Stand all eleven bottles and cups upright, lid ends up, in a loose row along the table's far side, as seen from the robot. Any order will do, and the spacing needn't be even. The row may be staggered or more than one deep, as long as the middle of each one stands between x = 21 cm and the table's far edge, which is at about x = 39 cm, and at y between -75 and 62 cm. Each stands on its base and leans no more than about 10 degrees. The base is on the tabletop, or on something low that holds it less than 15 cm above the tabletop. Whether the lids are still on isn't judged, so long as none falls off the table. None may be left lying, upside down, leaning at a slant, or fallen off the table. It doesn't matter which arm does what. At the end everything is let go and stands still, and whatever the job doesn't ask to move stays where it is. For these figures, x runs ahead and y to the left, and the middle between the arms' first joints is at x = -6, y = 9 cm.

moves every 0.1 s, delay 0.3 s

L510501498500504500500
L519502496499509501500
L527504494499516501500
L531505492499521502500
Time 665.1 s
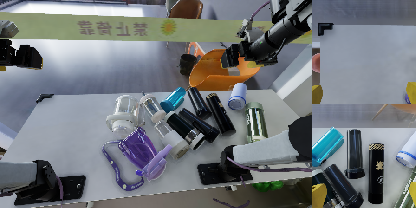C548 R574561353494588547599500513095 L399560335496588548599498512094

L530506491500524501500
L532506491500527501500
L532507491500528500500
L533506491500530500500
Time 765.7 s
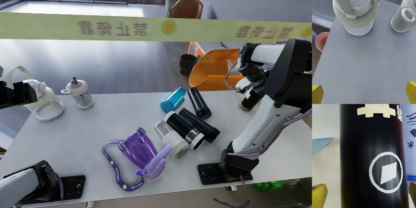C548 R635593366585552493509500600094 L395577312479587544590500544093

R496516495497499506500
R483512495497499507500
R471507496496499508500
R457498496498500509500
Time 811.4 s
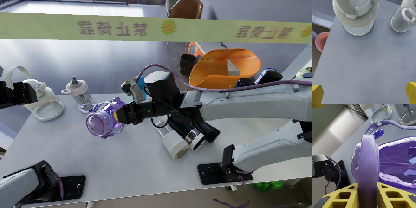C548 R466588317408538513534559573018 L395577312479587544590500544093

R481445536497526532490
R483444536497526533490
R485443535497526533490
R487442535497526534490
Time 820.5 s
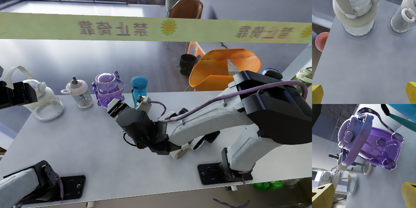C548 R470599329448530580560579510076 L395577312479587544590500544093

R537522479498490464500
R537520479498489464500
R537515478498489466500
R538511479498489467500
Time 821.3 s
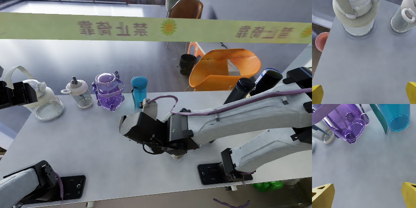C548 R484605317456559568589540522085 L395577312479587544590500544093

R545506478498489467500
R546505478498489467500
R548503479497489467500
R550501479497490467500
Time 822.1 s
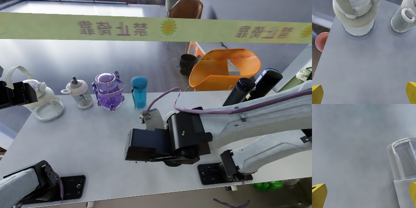C548 R501605301478581555591496542094 L395577312479587544590500544093

R538498495501496476500
R536498495501496477500
R533498496501496479500
R529499499501497483500
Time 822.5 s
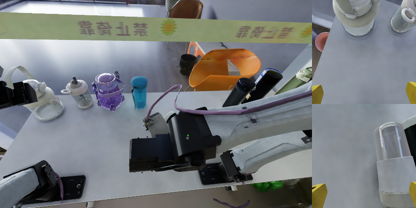C548 R508604297489585551586482548094 L395577312479587544590500544093

R527500501502497484500
R525501502502497485500
R525501502502497484500
R526502503502497484500
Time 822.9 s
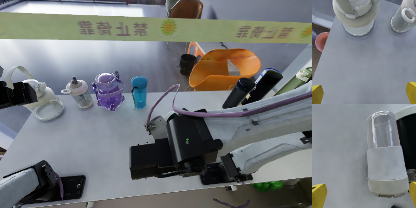C548 R513604295497586550582473551094 L395577312479587544590500544093

R526502503502497484500
R523501503502498486500
R521501503502498487500
R519500504502499489500
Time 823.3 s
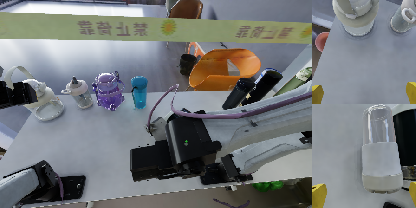C548 R515605294501587550579469552094 L395577312479587544590500544093

R518500504502499490500
R517499504503499490500
R517499504503499490500
R517499504503499490500
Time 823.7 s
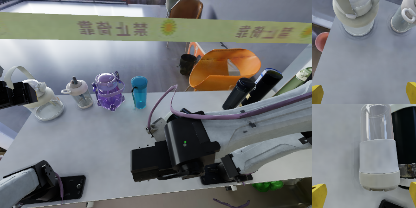C548 R516605294503587550578467553094 L395577312479587544590500544093

R517499504503499491500
R517499504502499491500
R515499504502499492500
R514499504502499492500
R513499504502500493500
R513499504502500493500
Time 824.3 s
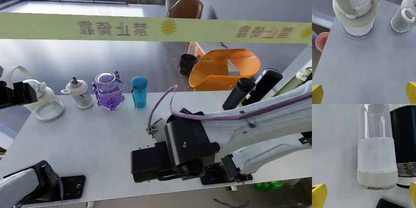C548 R517605294504587550577465553094 L395577312479587544590500544093

R513499504502500493500
R513499504502500493500
R513499504502500493500
R512499504502500493500
R512499504502500493500
R511499504502500494500
R509499503502500495500
R508499503502500496500
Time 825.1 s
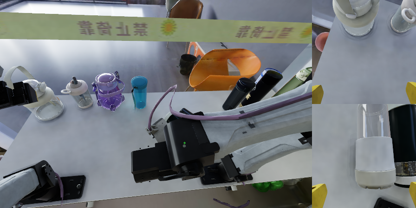C548 R518605294507586550576463553094 L395577312479587544590500544093

R508499503502500496500
R508499503502500496500
R508499503502500496500
R508499503502499496500
R512512511502499495500
R517524518502499494500
R518530522503499493500
R513531524503499496500
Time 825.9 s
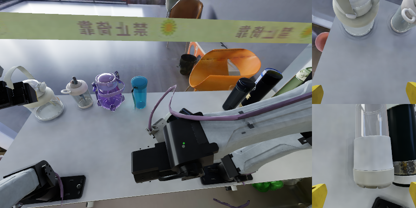C548 R519607295508586550575461554094 L395577312479587544590500544093

R506531525503498500500
R503524521503498501500
R501521519503498501500
R498518517503497502500
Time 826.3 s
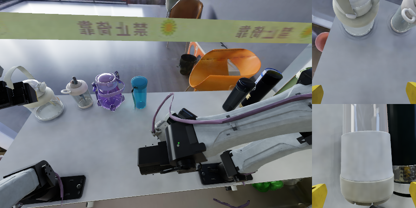C548 R524618301514585550573457553094 L395577312479587544590500544093

R502518516503498500500
R504516515503498499500
R503512512503498499500
R504510511
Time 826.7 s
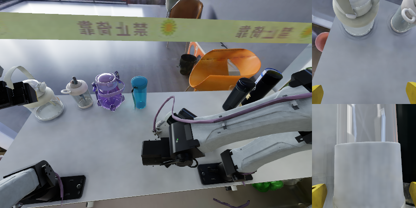C548 R524623305512586550573459554094 L395577312479587544590500544093

R506507509502500498460
R507504507502500497460
R506503505502500498460
R505503504502501498460
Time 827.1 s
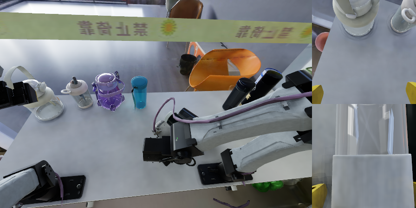C548 R524625306510585551573458555080 L395577312479587544590500544093

R505504504502501498460
R502481503502501500490
R500458502503500501490
R502438512504497497490
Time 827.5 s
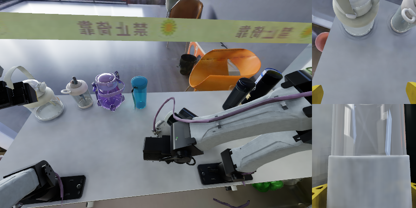C548 R524625307511585551573458555080 L395577312479587544590500544093

R506425524505494494490
R518433536504489485490
R530446543504487476490
R536458544503485471490
R534464543502484471490
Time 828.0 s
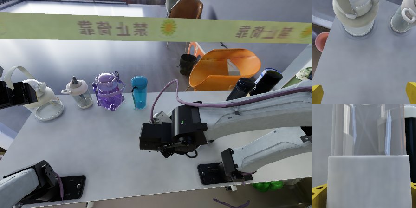C548 R520608310508586550572461558080 L395577312479587544590500544093

R526472533502486477490
R526476534501487477490
R528478536499488476490
R523480532500491480490
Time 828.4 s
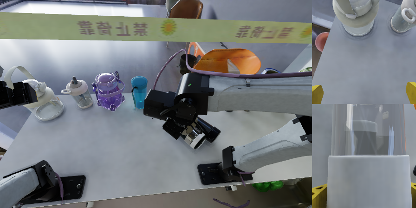C548 R529599322522585549555448565080 L395577312479587544590500544093

R526480535500492478490
R529482536498491476490
R525484531499493480490
R530484533498494479490
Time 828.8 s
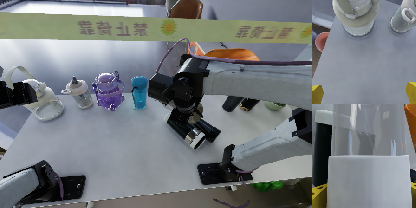C548 R535596330533583546541444572080 L395577312479587544590500544093

R533484534496493477490
R527485529497494480490
R531485531496494478490
R534486531494493476490
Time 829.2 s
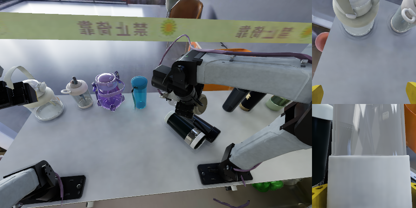C548 R541595339544580541528445579080 L395577312479587544590500544093

R528485526496493480490
R532485528495493478490
R533484530493492477490
R536484535490491474490
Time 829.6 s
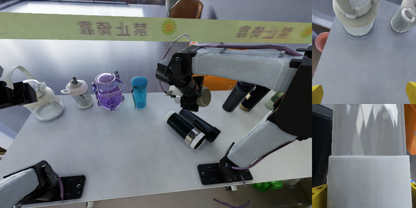C548 R549596347556575535517448584080 L395577312479587544590500544093

R540484536489491472490
R539482534488489472490
R537481533487488472490
R535480532487488472490
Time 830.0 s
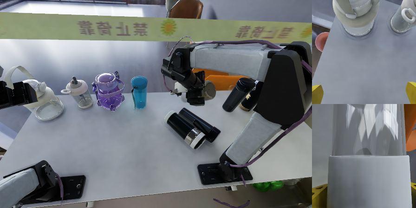C548 R557596356566569530504457590080 L395577312479587544590500544093

R534480530487488473490
R527480522490490477490
R525480519491491479490
R523480518492492480490
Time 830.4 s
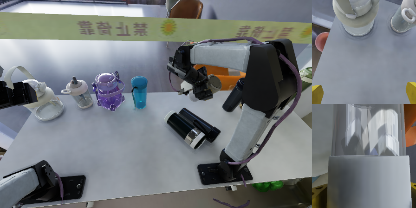C548 R566596364576559526489473595080 L395577312479587544590500544093

R523482518492493480490
R521482515494494482490
R518483513495495483490
R515484511496496485490
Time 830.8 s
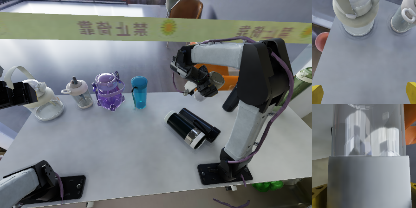C548 R572596369581552525479486597080 L395577312479587544590500544093

R515485511496496485490
R515487510497496486490
R515486509497497486490
R515486508497497486490
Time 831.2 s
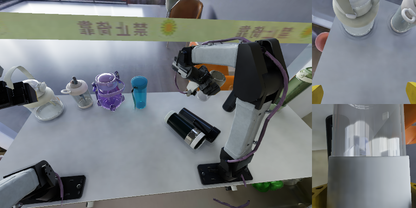C548 R574597372584549525476493597080 L395577312479587544590500544093

R514486506498497487490
R512484505499498488490
R511482504501498489490
R510483502500498489490
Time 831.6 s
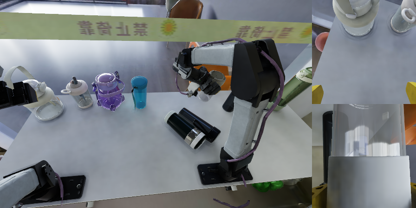C548 R575598373585547524474497597080 L395577312479587544590500544093

R510483502500498490490
R510483502500498490490
R510483502501499490490
R510483501501499490490
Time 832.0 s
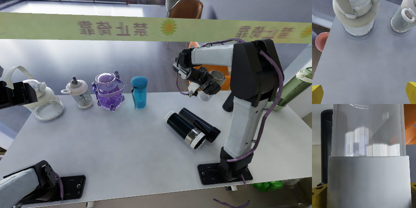C548 R575598374585546525473498596080 L395577312479587544590500544093

R510483501501499490490
R510483501501499490490
R510483501501499490490
R510483501501499490490
R510484501501499491490
R508486501500499492490
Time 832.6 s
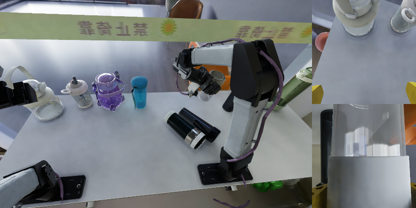C548 R576598374586545525473498596080 L395577312479587544590500544093

R506489500500499494490
R503491500500499495490
R503491500500499496490
R502492500500499496490
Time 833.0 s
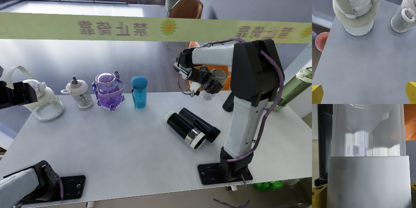C548 R577596374587542525473499596080 L395577312479587544590500544093

R502492501500499497490
R502492501500499497490
R502492501501499497490
R502492501501499497490
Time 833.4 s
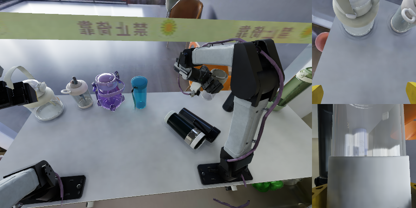C548 R577596374588541525473499596080 L395577312479587544590500544093

R502492501501499497490
R502492501501499497490
R502492501501499497490
R502493501500499497490
R501494500
R501495500
R501496500
R500497500
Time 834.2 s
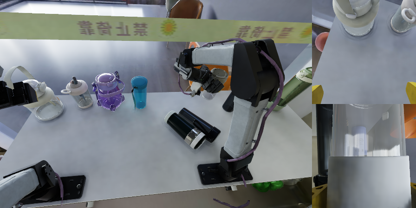C548 R578595374588539526472499596080 L395577312479587544590500544093

R500497500
R500505502
R499513503499500501490
R499519503
R499525503
R500526501
R500525500
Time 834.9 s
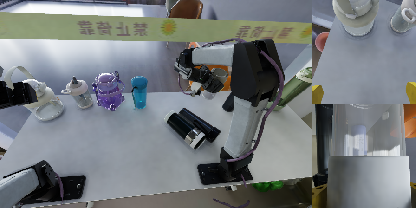C548 R578595375588539526472499596080 L395577312479587544590500544093

R499524499498501502490
R499525499498501503490
R499522498498501503516
R499518497498501503516
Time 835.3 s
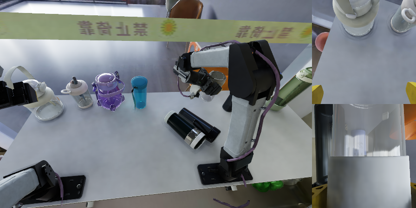C548 R578600375588539526472500596080 L395577312479587544590500544093

R499514497498501503514
R498516497497501504500
R498517496497501505500
R498518496497501505500
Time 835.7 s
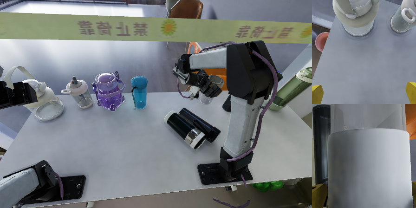C548 R578601376589537526472500596094 L395577312479587544590500544093

R492519494496502507500
R487519491495502508500
R477514488495502508500
R469511486495503507500
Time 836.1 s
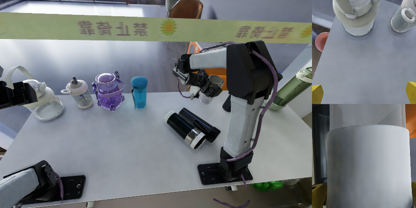C548 R578601376589536527472500596094 L395577312479587544590500544093

R460508479496503509500
R460507471496505511500
R467507467496507511500
R473511459499509515500
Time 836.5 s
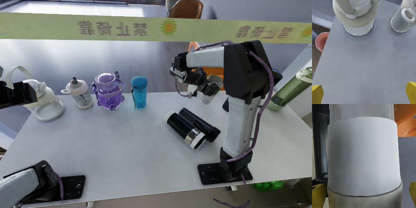C548 R571598376588537529470497595094 L395577312479587544590500543093

R476515452502511519500
R482517456501510518500
R483514452504511521500
R484514449506512523500
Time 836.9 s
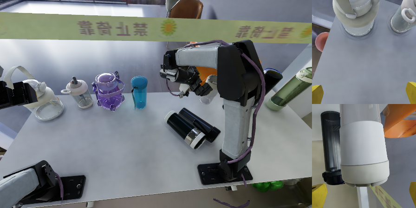C548 R561596369586542531470491595094 L395577312479587544590500544093

R487516456504511520500
R485517455505511522500
R484519452506512524500
R483520445507512527500
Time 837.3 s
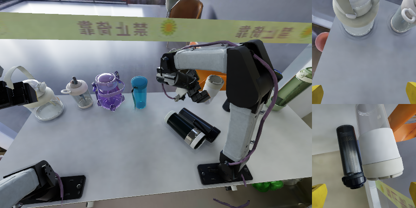C548 R557594358580551533475478594094 L395577312479587544590500544093

R481518444509512530500
R482519445509512531500
R483521446509512531500
R484522447508512531500
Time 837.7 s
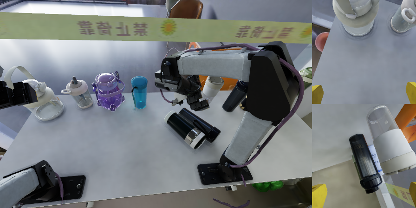C548 R553594345570561537485461591094 L395577312479587544590500544093

R486522449507512532500
R487522451506512532500
R488522452506512532500
R488523454505511531500
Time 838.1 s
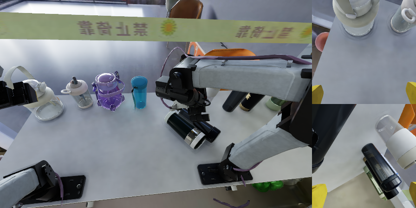C548 R551594333557569544497448585094 L395577312479587544590500544093

R489523456504511531500
R490523459503512531500
R491523461503512531500
R491522463502512531500
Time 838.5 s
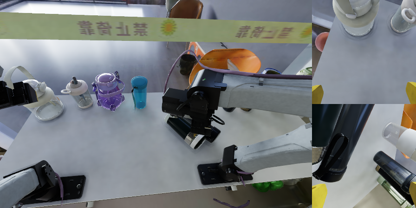C548 R549596321539575553514438577094 L395577312479587544590500544093

R492522465501512531500
R492521468499512531500
R494521471498512529500
R496518478496511521500
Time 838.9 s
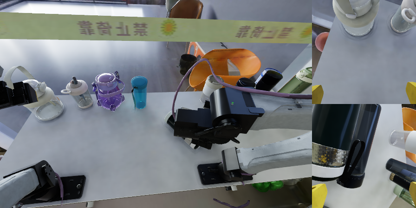C548 R547597313518577562533436570094 L395577312479587544590500544093

R497518482495511520500
R497517484496510519500
R497518484496507517500
R496519488495506515500
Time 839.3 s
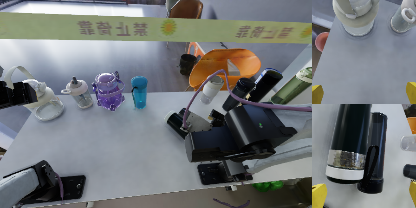C548 R545599307502577564551444565094 L395577312479587544590500544093

R496520492494507513500
R495521493494506512500
R493520492494504510500
R493517491494503508500
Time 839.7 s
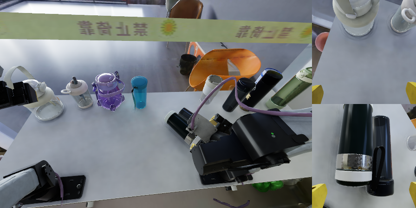C548 R545601306492575566560451563094 L395577312479587544590500544093

R493515491493502506500
R494514490493501504500
R495514491493501503500
R496514491493501502500
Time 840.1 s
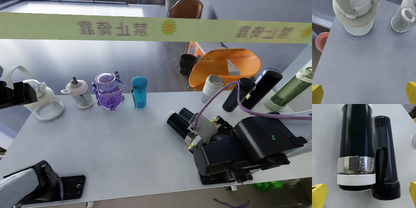C548 R545603306489574566565455561094 L395577312479587544590500544093

R497514491493501502500
R497514491493501502500
R497514491493501502500
R497514491493501502500
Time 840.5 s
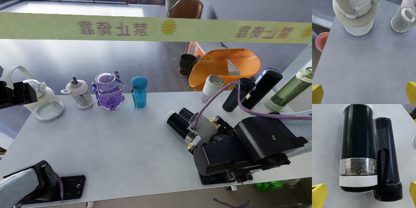C548 R544603306488574566565456561094 L395577312479587544590500544093

R497514491493501501500
R497514491493501501500
R497514491493501501500
R497514491493501501500
R497514491493501501500
R498513491493501501500
R498510492494501501500
R499507493495501500500
R499505495496500500500
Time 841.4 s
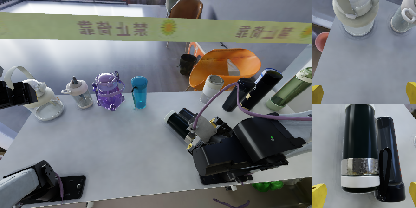C548 R544604305488575565566457562094 L395577312479587544590500544093

R500504495497500499500
R500504495
R501504496
R501504496
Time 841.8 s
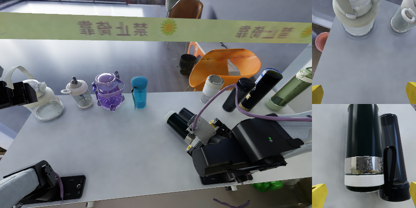C548 R543605305487576564567459562094 L395577312479587544590500544093

R501504496
R501504496
R501504496
R500516504496500499500
R498529512495501499500
R497533516495501500500
R489532518496496501500
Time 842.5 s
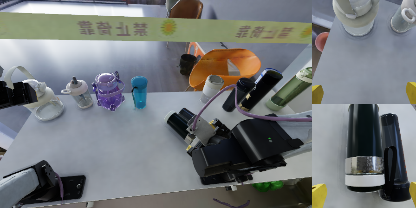C548 R543606305487576564567459562094 L395577312479587544590500544093

R481531519497493503500
R480522514498492504500
R478516512499491505500
R478512512500491505500
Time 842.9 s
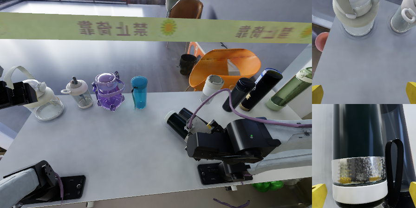C548 R547618312496579562570458558094 L395577312479587544590500544093

R482513512500494505500
R483512510499494504500
R485511506498494503500
R487509504498495503500
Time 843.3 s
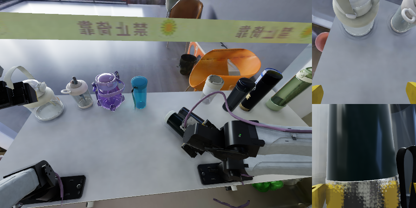C548 R544623317493578562569458559094 L395577312479587544590500544093

R488505502498495504460
R490502501498496504460
R490500500499497504460
R491500500499497503460
